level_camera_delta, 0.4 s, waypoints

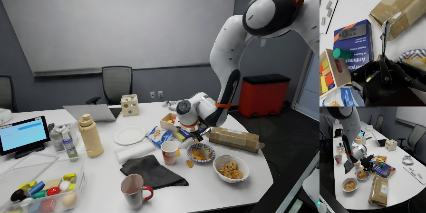R 186 574 772, 31 82 48, 38 36 -85, 7. Camera 630, -3 42 91, 100 7 0

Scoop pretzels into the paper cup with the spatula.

R492500496500501501494
